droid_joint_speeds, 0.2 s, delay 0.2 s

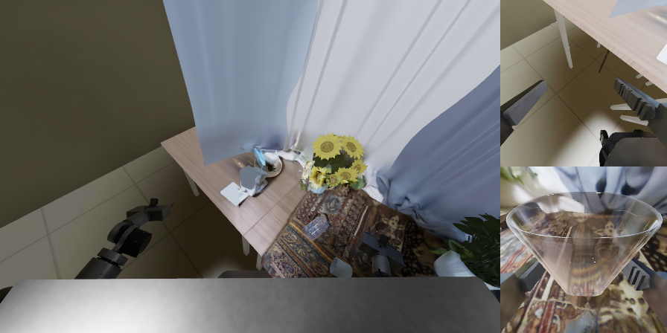R joints 87 -75 52 51 -79 -56 -44, 363 -593 73, 75 -53 -40, -59 -81 -1, 64. L joints -79 -91 106 -97 22 43 -26, 493 424 113, 72 0 -70, 2 -100 2, 78. Torso joints 64. Base. Camera 81 1 870, 66 -1 -75, -1 -100 0

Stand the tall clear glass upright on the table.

[0.07, -0.02, -0.08, -0.24, -0.05, 0.02, 0.12, 0.71, 0.00, 0.00, 0.00, 0.00, 0.00, 0.00, 0.00, 0.01, 0.000, 0.000, 0.000, 0.00]
